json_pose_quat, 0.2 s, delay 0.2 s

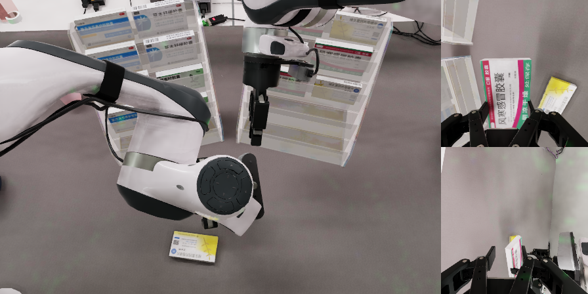R 349 -53 219, -64 9 -76, -77 1 64, 50. L 253 68 134, 35 17 -92, -92 -13 -37, 69. Camera -23 2 799, 52 3 -86, 0 -100 -4
{"right": {"position": [0.349, -0.053, 0.219], "rotation": [0.214, 0.650, -0.677, -0.270], "gripper": 0.050}, "left": {"position": [0.253, 0.068, 0.134], "rotation": [0.181, -0.746, 0.635, -0.080], "gripper": 0.069}}

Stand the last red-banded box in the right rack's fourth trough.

{"right": {"position": [0.348, -0.053, 0.219]}, "left": {"position": [0.287, 0.005, 0.159], "rotation": [0.302, -0.693, 0.626, -0.191], "gripper": 0.068}}
